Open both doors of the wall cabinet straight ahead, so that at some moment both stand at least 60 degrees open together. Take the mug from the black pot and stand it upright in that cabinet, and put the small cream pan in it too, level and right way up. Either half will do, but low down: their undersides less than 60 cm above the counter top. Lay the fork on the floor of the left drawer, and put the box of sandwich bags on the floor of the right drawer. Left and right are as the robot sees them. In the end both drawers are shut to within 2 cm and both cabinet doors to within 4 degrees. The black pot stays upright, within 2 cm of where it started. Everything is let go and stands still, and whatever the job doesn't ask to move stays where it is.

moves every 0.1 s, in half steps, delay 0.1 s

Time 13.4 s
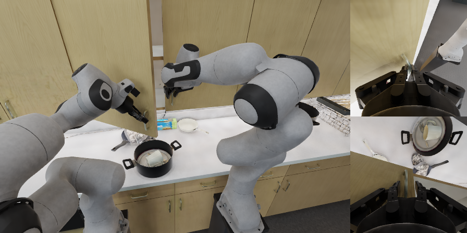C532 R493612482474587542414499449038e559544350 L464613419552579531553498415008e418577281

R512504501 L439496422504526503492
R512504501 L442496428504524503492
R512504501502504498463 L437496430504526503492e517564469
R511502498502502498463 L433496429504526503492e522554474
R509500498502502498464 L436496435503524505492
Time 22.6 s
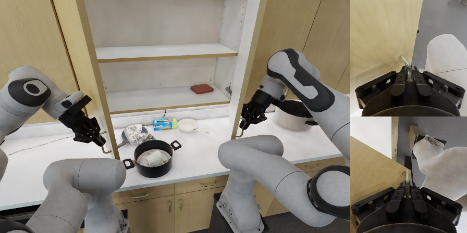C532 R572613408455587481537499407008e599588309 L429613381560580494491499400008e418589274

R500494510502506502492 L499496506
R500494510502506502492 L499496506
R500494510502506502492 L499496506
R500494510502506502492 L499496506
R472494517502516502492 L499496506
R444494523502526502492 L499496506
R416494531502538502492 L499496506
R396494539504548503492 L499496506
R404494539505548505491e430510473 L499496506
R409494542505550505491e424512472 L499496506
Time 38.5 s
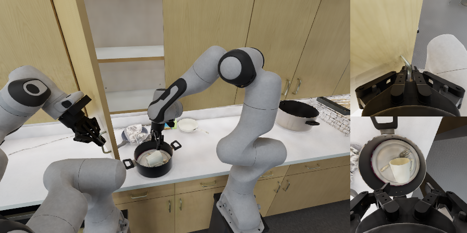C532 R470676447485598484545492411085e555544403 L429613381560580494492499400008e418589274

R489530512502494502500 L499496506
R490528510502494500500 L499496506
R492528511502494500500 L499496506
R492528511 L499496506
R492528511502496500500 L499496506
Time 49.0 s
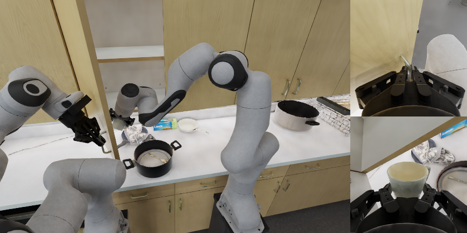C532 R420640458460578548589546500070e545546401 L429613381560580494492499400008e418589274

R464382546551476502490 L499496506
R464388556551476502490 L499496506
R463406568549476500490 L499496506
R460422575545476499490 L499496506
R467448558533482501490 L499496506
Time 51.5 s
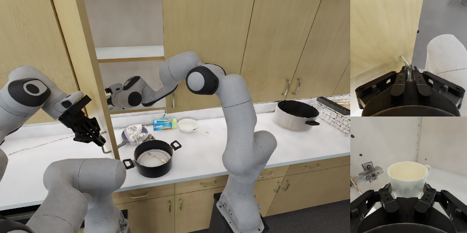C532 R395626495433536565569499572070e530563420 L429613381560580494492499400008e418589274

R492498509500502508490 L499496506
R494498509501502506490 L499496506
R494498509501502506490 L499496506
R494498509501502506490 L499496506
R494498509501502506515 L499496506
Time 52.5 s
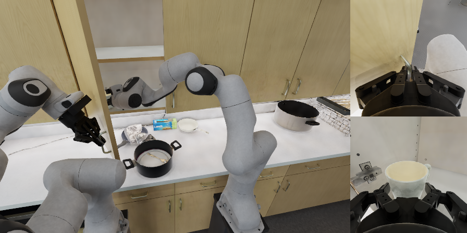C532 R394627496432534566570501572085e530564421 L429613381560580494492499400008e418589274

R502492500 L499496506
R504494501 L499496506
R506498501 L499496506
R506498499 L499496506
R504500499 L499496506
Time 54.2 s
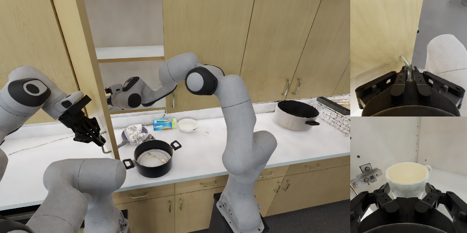C532 R393626496432533566570501571085e530564421 L429613381560580494492499400008e418589274

R502496498 L499496506
R502496498 L499496506
L499496506
L499496506
L499496506
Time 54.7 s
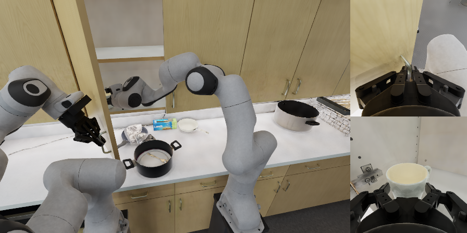C532 R394625495432533566570501572085e530564421 L429613381560580494492499400008e418589274

L499496506
L499496506
R520492482 L499496506
R540482464 L499496506
R540480464 L499496506
R553470452 L499496506
R561464445 L499496506
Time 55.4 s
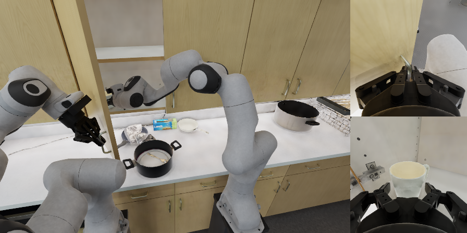C532 R397624492432534565569500572085e533560418 L429613381560580494492499400008e418589274

R561468445 L499496506
R571470443499504504500 L499496506
R577472443497508505500 L499496506
R562480458497508505500 L499496506
R571486466492514509500 L499496506
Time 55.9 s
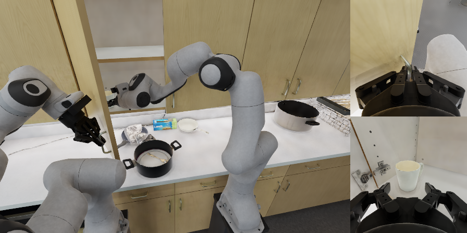C532 R408620482433535565570500572085e541551408 L429613381560580494492499400008e418589274

R579494474487522512500 L499496506
R587498477485526513500 L499496506
R594504479482532517500 L499496506
R600504480480536518500 L499496506
R594504483480536518500 L499496506
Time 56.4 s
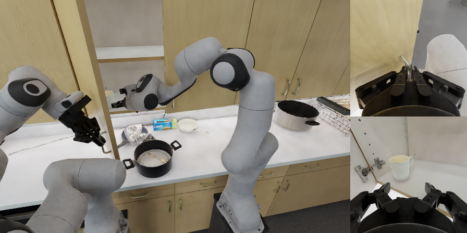C532 R422621477439538569577508564085e548544398 L429613381560580494492499400008e418589274

R595504483480536518500 L499496506
R597506486481536521500 L499496506
R588504488481534521500 L499496506
R590506488481536521500 L499496506
R592506489481538523500 L499496506
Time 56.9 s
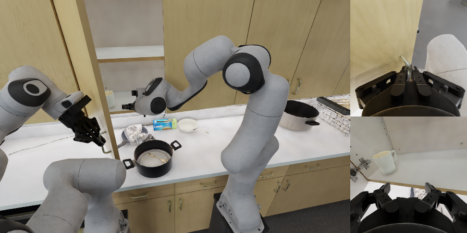C532 R439625473449543575586521546085e556541388 L429613381560580494492499400008e418589274

R584504491483534521500 L499496506
R586506490483536521460 L499496506
R588508488483538523460 L499496506
R580506490485534521460 L499496506
R584508489485534523460 L499496506
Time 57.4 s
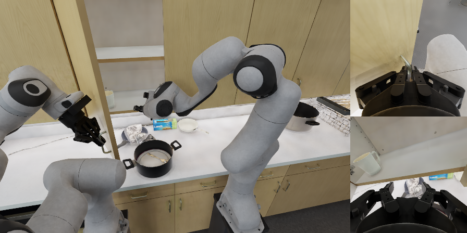C532 R455629471460548578591533526062e561539379 L429613381560580494492499400008e418589274

R586508488483536523460 L499496506
R578506490485534521460 L499496506
R580506488485536521472 L499496506
R584506489485538523486 L499496506
R573504491487534522500 L499496506
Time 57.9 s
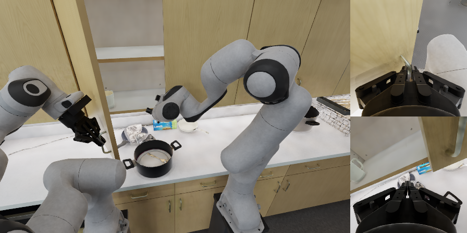C532 R470635468471553579590543504002e567539371 L429613381560580494492499400008e418589274

R579502494487536524500 L499496506
R583504495486538526500 L499496506
R572500497489534522500 L499496506
R575498504489536522499 L499496506
R580496509489540524499 L499496506
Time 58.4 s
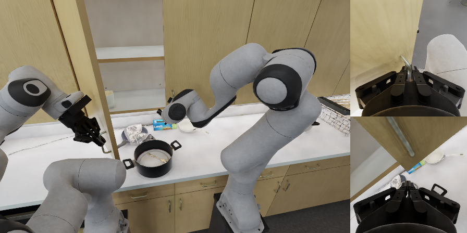C532 R486639467482558579584551482001e572540364 L429613381560580494492499400008e418589274

R567492512491536523499 L499496506
R571486521493536523499 L499496506
R574480528493538523499 L499496506
R567478531495536522499 L499496506
R570472537495536522499 L499496506
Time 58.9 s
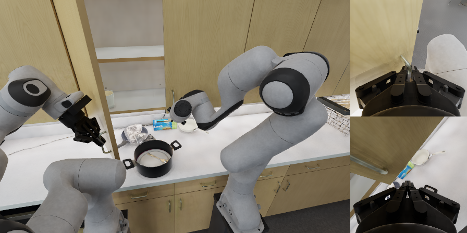C532 R500640470492562578573557462001e575541359 L429613381560580494492499400008e418589274

R571468543495536522499 L499496506
R561470539496532520499 L499496506
R555470538496530518499 L499496506
R548472533497526516499 L499496506
R532476523498518510499 L499496506
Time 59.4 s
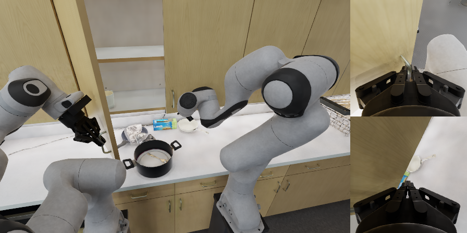C532 R513638477501565576557562447001e578542357 L429613381560580494492499400008e418589274

R513478523499510506499 L499496506
R499480526499506504499 L499496506
R491482533 L499496506
R487482540 L499496506
R486484536 L499496506
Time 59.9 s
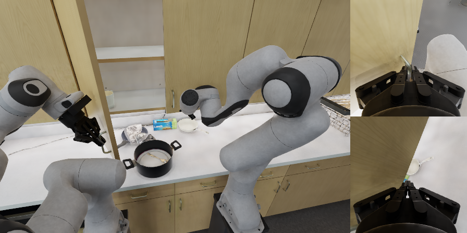C532 R517636480504565576552563443001e578542357 L429613381560580494492499400008e418589274

R482490539 L499496506
R479496541 L499496506
R477498542 L499496506
R476500544 L499496506
R476502546 L499496506
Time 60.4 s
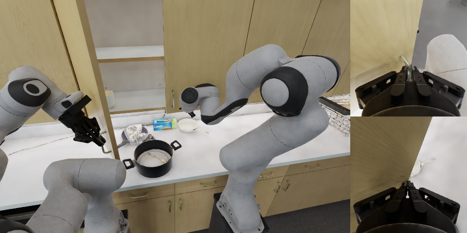C532 R517635482504564576551564443001e577542358 L429613381560580494492499400008e418589274

R476502548 L499496506
R476502544 L499496506
R478502538 L499496506
R479500532 L499496506
R479500530 L499496506
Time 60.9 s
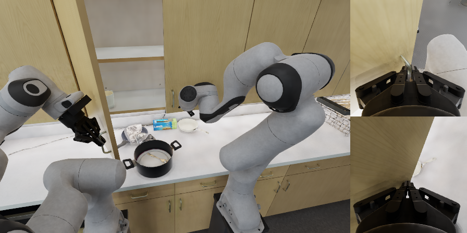C532 R516635485505565576551564442001e576541361 L429613381560580494492499400008e418589274

R482498529 L499496506
R482498529 L499496506
R482500525 L499496506
R488504520 L499496506
R489504512 L499496506
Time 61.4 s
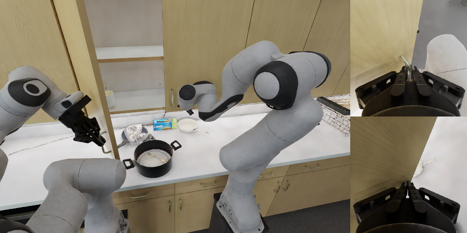C532 R515634488504565576551564443001e575540363 L429613381560580494492499400008e418589274

R493504503 L499496506
R497502495 L499496506
R499502494 L499496506
R499502494 L499496506
R499502494 L499496506
R499502494 L499496506
R499502494 L499496506
R499502494 L499496506
R499502494 L499496506
R499502494 L499496506
R503500468 L499496506
R508498442 L499496506
R511502429 L499496506
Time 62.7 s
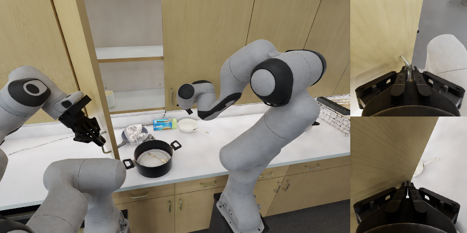C532 R514635489504565575552563442001e574540366 L429613381560580494492499400008e418589274

R519502418 L499496506
R528516426493510505499 L499496506
R536532438488516508499 L499496506
R539554453480522508499 L499496506
R540574466474526509499 L499496506
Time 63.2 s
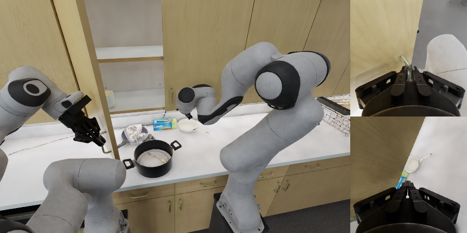C532 R514640482504569572550561439001e575540364 L429613381560580494492499400008e418589274

R532574474472524508499 L499496506
R526588481470524508499 L499496506
R521596486466524507499 L499496506
R514588491468522508499 L499496506
R509590496467522509499 L499496506
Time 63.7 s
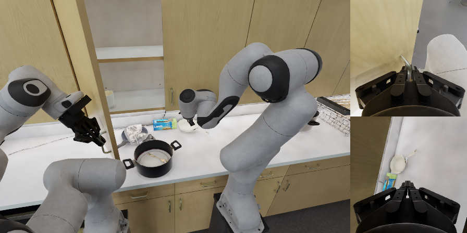C532 R520654480510580559537552423001e573539371 L429613381560580494492499400008e418589274

R509590498469522512499 L499496506
R507582497471520512499 L499496506
R511584498470522514499 L499496506
R513586499470524514499 L499496506
R513576499473522513499 L499496506
